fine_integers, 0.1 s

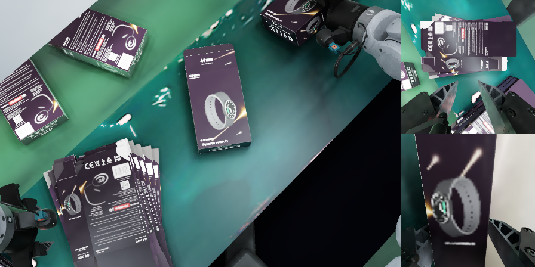R 392 -506 45, 87 -4 -50, 49 -2 87, 54. L 398 156 98, -10 -18 -98, -88 48 0, 39. Camera 171 9 983, 18 -18 -97, -70 -71 0
39157,-50628,4511,16046,15417,8923,5402,39787,15637,9762,15047,-25452,1552,3893

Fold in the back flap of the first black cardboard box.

39087,-50639,4374,16045,15419,8917,5588,39814,15661,9733,15030,-25477,1545,4006
